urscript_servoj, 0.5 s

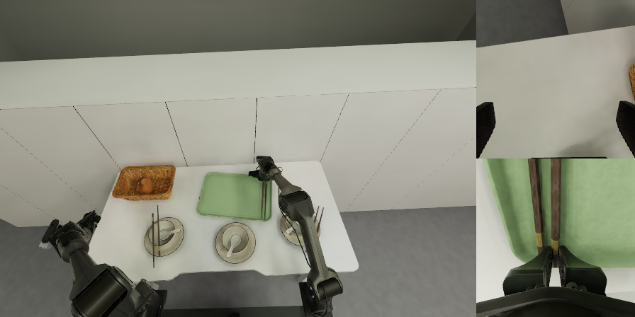R joints 16 145 -121 -10 54 29, 548 -180 23, 28 -4 -96, 16 99 0, 7. L joints 51 70 -47 -3 41 -28, 201 535 210, 33 37 -87, 93 -25 25, 99. Camera -115 -40 987, 65 0 -76, -4 -100 -3
servoj([0.2861, 2.5375, -2.1069, -0.1722, 0.9350, 0.4997]) # right
rq_move(236) # right
servoj([0.8938, 1.2266, -0.8250, -0.0492, 0.7107, -0.4903]) # left
rq_move(0) # left

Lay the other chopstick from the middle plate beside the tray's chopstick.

servoj([0.2853, 2.5425, -2.1096, -0.1671, 0.9450, 0.4951]) # right
rq_move(197) # right
